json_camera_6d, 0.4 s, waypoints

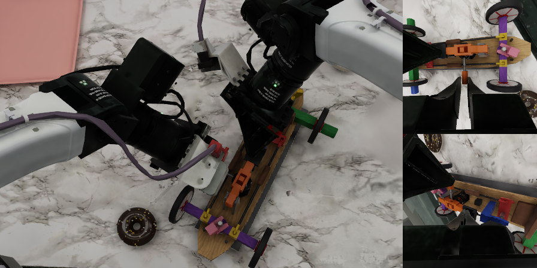R 76 19 620, -47 60 65, 40 -51 76, 0. L 13 48 619, 76 44 48, -46 88 -8, 10. Camera 697, -5 -41 -91
{"right": {"position": [0.076, 0.019, 0.620], "rotation": [-0.786, -0.619, -0.002, 0.400, -0.510, 0.761], "gripper": 0.000}, "left": {"position": [0.013, 0.048, 0.619], "rotation": [0.462, 0.162, -0.872, -0.463, 0.882, -0.081], "gripper": 0.010}}

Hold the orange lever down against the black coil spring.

{"right": {"position": [0.076, 0.018, 0.619], "rotation": [-0.783, -0.623, 0.001, 0.404, -0.507, 0.761], "gripper": 0.000}, "left": {"position": [0.014, 0.048, 0.618], "rotation": [0.454, 0.146, -0.879, -0.465, 0.880, -0.094], "gripper": 0.000}}
